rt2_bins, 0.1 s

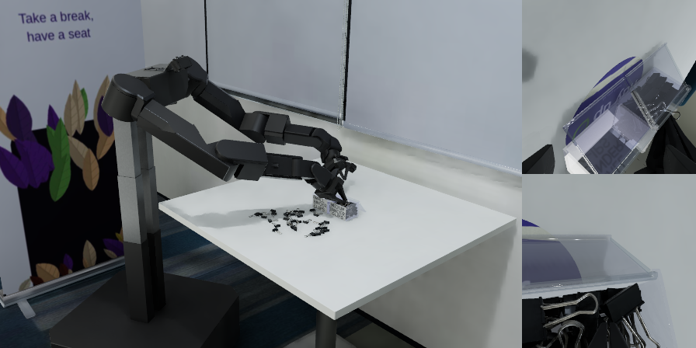R 654 93 56, 64 33 -69, 71 -59 38, 1. L 598 263 58, 40 -72 -56, 62 -24 75, 60. Camera 987 -1670 802, -32 88 -34, 94 34 0

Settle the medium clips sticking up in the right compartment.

0 127 128 126 128 128 127 251 128 128 128 128 128 128 101
